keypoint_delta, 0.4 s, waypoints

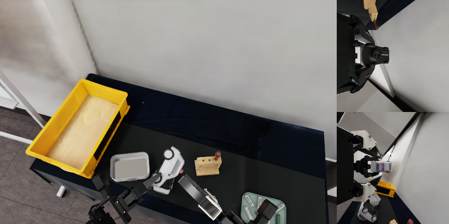R 41 740 228, -73 -17 66, 11 92 37, 83. L -13 739 245, 78 -31 55, -11 -92 -37, 76. Camera 1058, 0 84 53, 100 0 0

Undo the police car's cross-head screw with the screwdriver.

R504499500500500500501499501 L500500500505537515496463485
